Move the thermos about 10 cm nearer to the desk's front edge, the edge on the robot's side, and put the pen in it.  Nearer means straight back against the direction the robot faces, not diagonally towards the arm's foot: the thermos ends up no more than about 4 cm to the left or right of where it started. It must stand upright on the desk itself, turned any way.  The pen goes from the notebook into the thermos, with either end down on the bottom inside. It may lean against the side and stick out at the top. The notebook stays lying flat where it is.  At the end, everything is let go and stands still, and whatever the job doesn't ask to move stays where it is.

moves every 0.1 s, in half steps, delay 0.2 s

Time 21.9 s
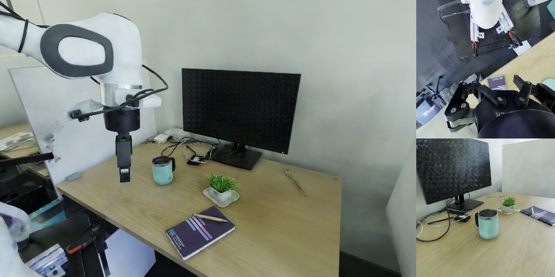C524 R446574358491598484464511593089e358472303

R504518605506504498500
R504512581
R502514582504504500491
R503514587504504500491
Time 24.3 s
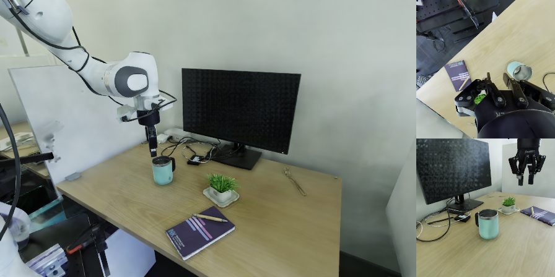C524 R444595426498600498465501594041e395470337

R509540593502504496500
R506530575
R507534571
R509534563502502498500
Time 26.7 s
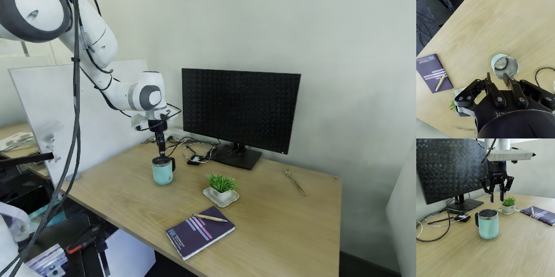C524 R446610450500600501467499594041e411482356

R498498496
R498498496
R498498496
R498498496
R498498498
hold
R496508498
R494516498
R492534499
R492552499
R494564500
R496566502
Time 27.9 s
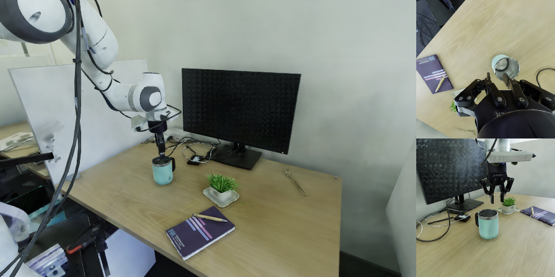C524 R445613450499600499467501594041e411483357

R498560504
R500544504
R500536504
R500528506
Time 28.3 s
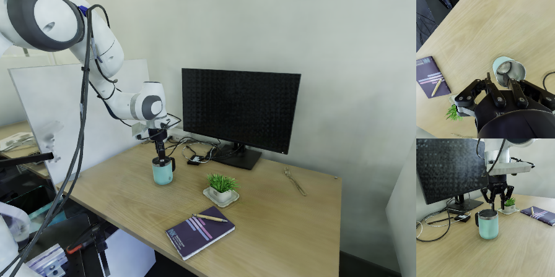C524 R444621449499600498467501594041e414486360

R500526506
R500526506
R502522506
R502524506
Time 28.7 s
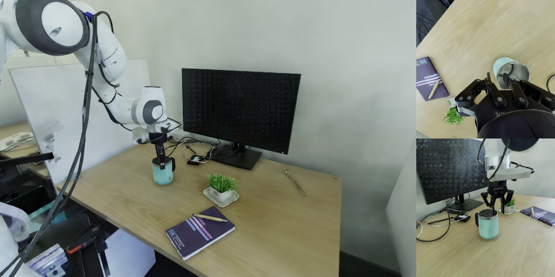C524 R444625449499600498467501594041e415487362

R502524506
R502520506
R502514506504500498460
R501510508504500498460
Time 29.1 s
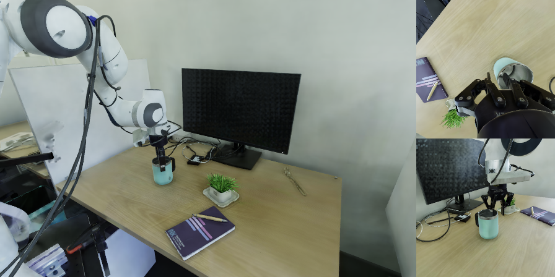C524 R444627449499600498467502594041e415488362

R501506508504500498463
R501506508504500498474
R501506508504500498484
R502506504502500498494
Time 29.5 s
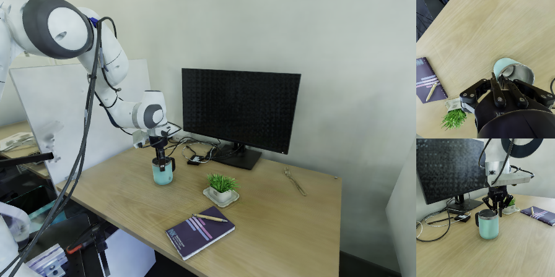C524 R444628449499600499466501594007e415489363

R500506502502500500495
R500506500502500500495
R498506500
R498506498
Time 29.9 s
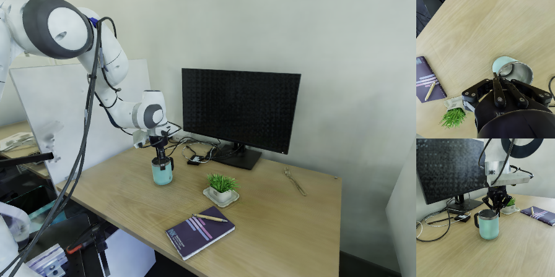C524 R445628450500600500466500594006e415489363

R496506498
R496506496
R496506496
R496506496
R496506496
R496506496
R496506496
R496506496
R496506496
R496506496
R496506496
R496506496
R496506496
R496506496
R496506496
R496490496
R494474496
R479456482
R462440471
R439438453
R426438442
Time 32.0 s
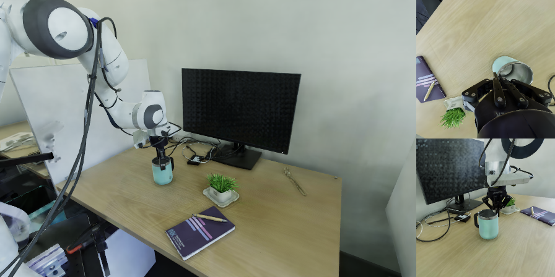C524 R444627450500600500466500594005e414488362

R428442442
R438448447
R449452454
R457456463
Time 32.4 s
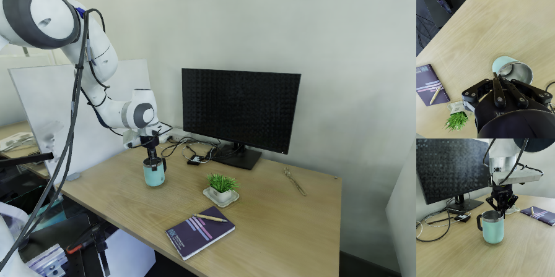C524 R434625443500600499465501594005e410483358

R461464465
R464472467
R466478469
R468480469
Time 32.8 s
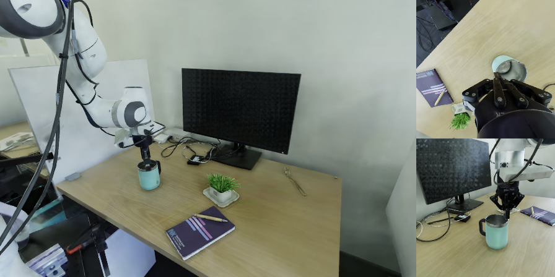C524 R430622441501600501465500594004e407480355

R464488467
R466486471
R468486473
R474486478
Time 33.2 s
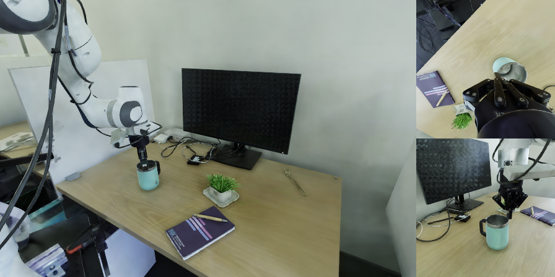C524 R428621438501600501465500594000e405478353

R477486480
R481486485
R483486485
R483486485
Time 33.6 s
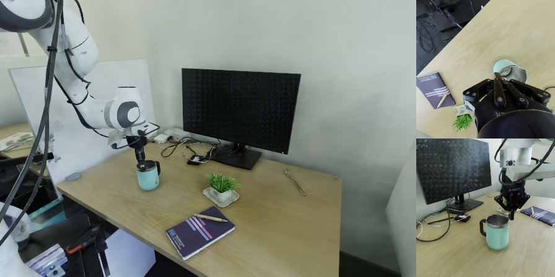C524 R427621437501600501465500594000e404478353

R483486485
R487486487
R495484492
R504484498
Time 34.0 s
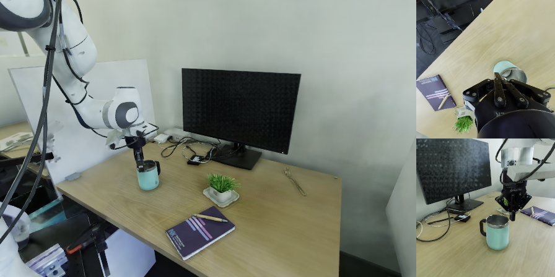C524 R424621436500600500467500594000e403477352

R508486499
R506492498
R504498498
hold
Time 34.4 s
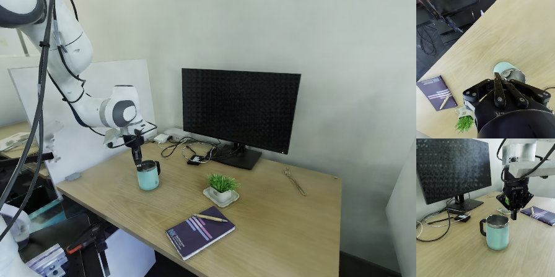C524 R424619436500600500467500594000e402476351

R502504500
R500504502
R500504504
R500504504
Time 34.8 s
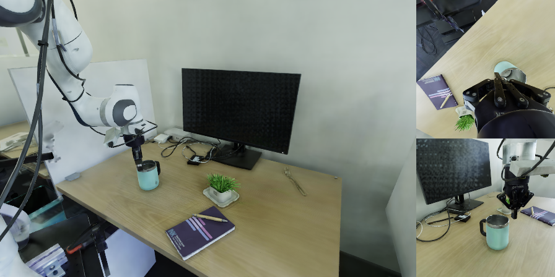C524 R425619435500600500466500594000e402476350

R500504504
R500504504
R500504504
R500504504
R507500509500502500540
R515496515500502500540
R524500526500502500536
R531504535500500500526
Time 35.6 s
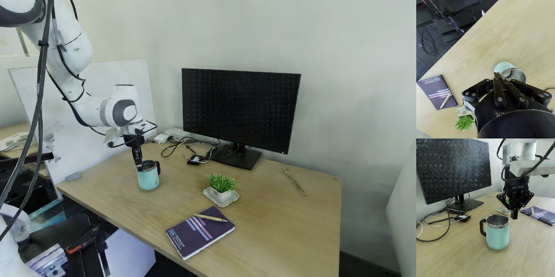C524 R425619435500600500466500594014e402476351

R528522530500500500517
R524536524498500500507
R519540515
R517538513
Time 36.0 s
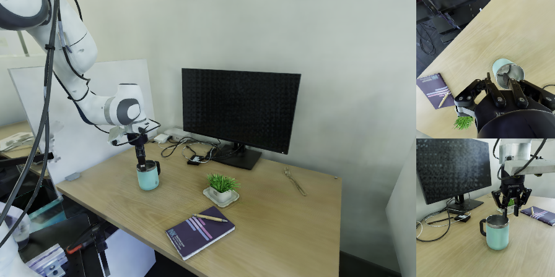C524 R427620438499600500468499595041e404478353

R515532513
R513528515
R511526515502498494500
R511522515504498494500
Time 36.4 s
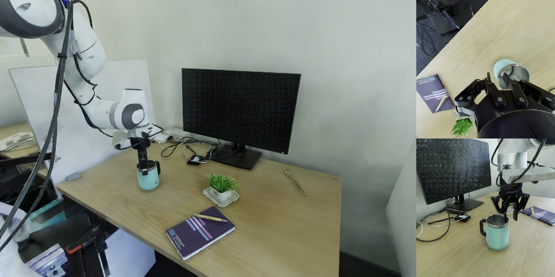C524 R428625438497600498467501595041e407480356

R511522515504500494500
R511522513502500494500
R509518513502500494500
R509512513502500494460
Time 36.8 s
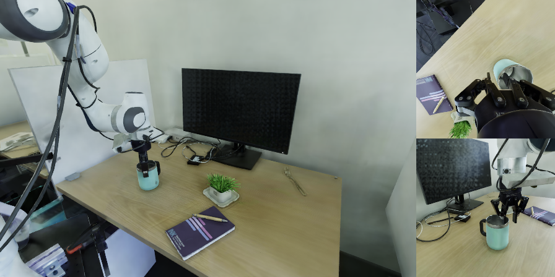C524 R428627438497600499467500594041e409482357

R509508515503500492460
R509504515503500492464
R509504515503500492474
R509504511502502494485
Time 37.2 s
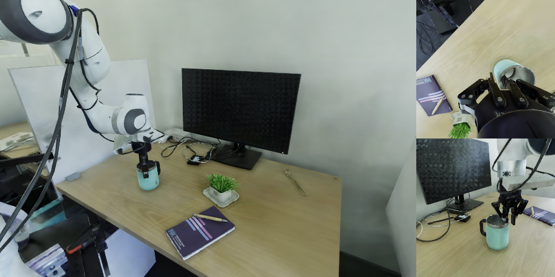C524 R428628439498600499466500594012e409482358

R508506507502502496493
R502508502500500498495
R500506502500500498495
R500506502500500500495
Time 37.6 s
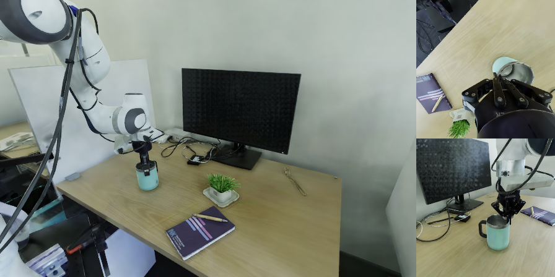C524 R429628440500600500466500594006e409482358

R500508500
R500508500
R500508500
R500508500
R500506500
R500506500
R500506500
R500506500
R500506500
R500506500
R500506500
R500506500
R500506500
R500506500
R500506500
R500506500
R500506500
R496494498
R494482496
R485476487
R477472480
R476470478
R470476474
R470482472
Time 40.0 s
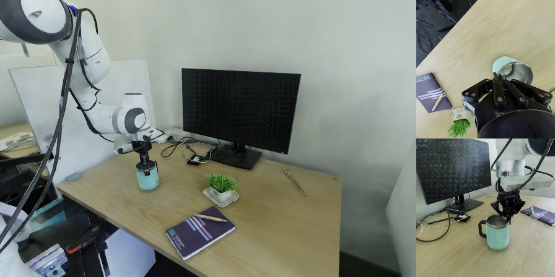C524 R429628440500600500466500594006e408482358

R472486472
R474488470
R476492472
R476498472
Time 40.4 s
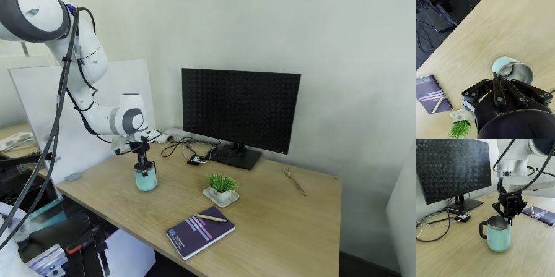C524 R427628439500600500467500594006e408481358

R478502474
R478504474
R480504474
R480504474
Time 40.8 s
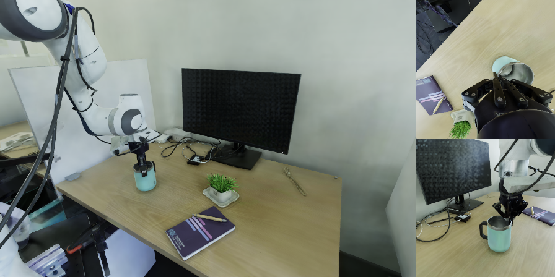C524 R427628439500600501467499594006e407481357

R480504474
R480504474
R480504474
R480504474
R480504474
R480504474
R480504474
R480504474
R480504474
R480504474
R480504474
R480492474
R480482474
R480476474
R480468474
R482468477
R484468477
R486468479
R487468481
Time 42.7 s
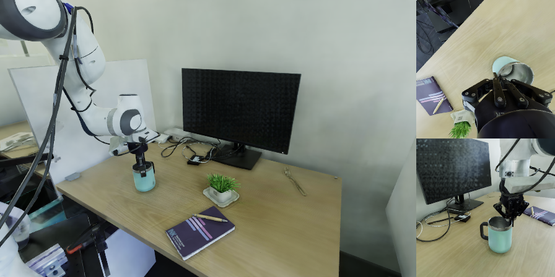C524 R426628438500600501466499594006e407481357

R487468481
R489468481
R491468485
R499472492
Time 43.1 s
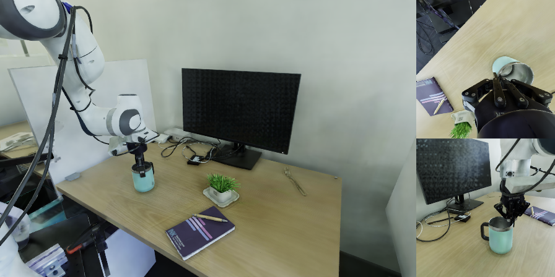C524 R424628436499600499467500594006e406480356

R504478496
R506488498
R506498500
R504504502
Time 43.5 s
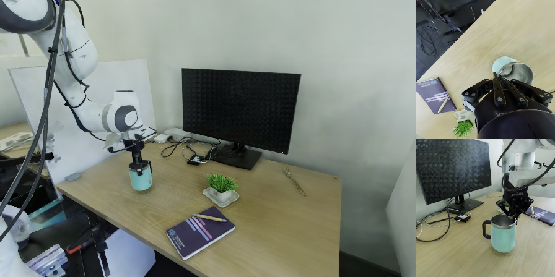C524 R424624435500600500467500594006e404478354

R502508504
R500506506
R497506508
R497506508
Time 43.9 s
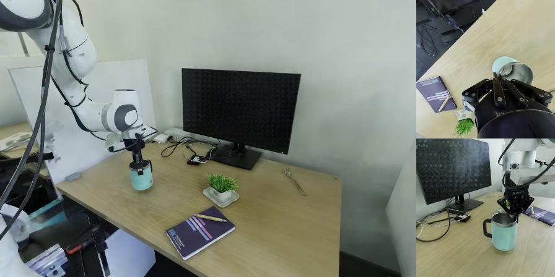C524 R424623435500600500466500594006e404478353

R500506506
R502506506
R502506506
R501504508
R503502508
R504500506
R502500504
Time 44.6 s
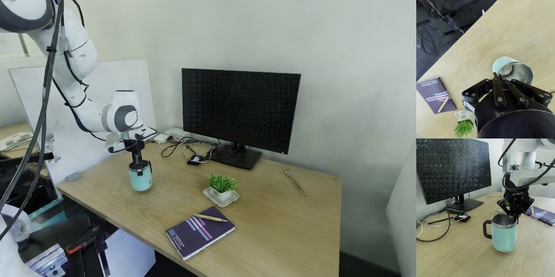C524 R424624435500600499466500594006e404478353

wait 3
R502506500
R502512500
R502518500
R502516500
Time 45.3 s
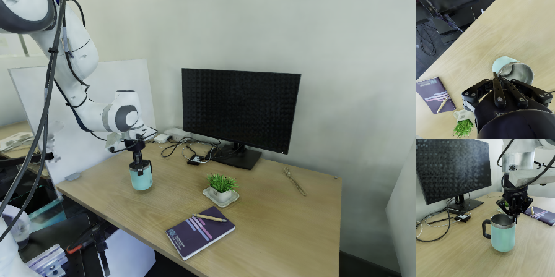C524 R424624436499600500466500594006e405478354

R502516500
R504514500
R504512500
R504512500
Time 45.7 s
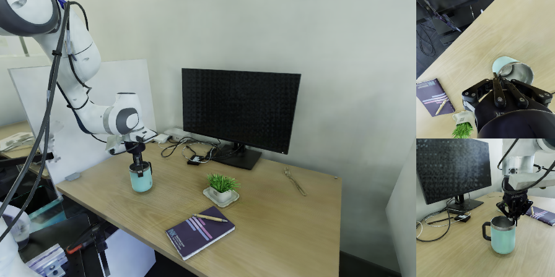C524 R424627435498600500467500594006e406479355

R504508500
R504506500
R504502500
R504502500
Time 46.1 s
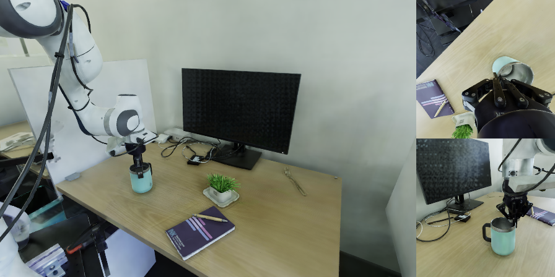C524 R424628435498600500467499594006e406480356

hold
hold
hold
hold
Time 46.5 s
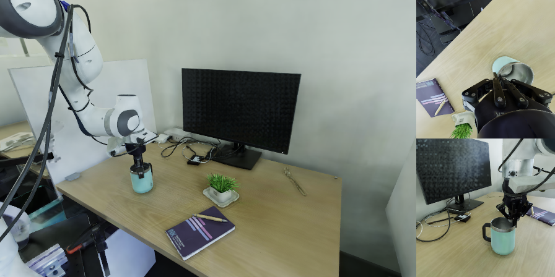C524 R424628436499600500466500594006e406480356

hold
hold
hold
R500502498500502500531
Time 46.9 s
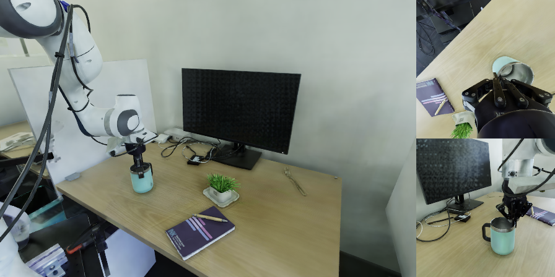C524 R424628436500600500466500594006e406480356

R500502498500500500531
R500502498500500500528
R498502498500500500518
R498502498500500500508
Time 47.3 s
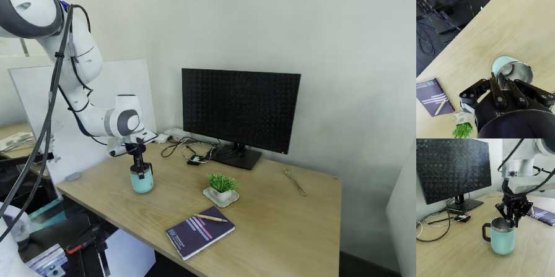C524 R424628436500600500467500594028e406480356

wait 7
R500482498
R500464498
R506428494
R513392489
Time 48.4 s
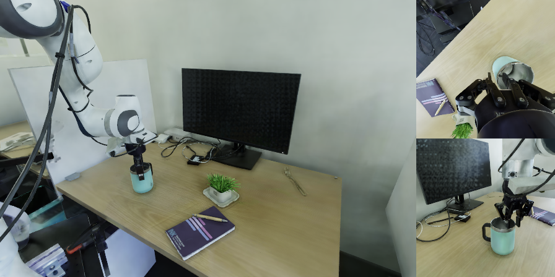C524 R424628436500600500467500594037e405479355

R536396471498502504500
R556414454498504506500
R571438441497504508500
R554464446497502508500
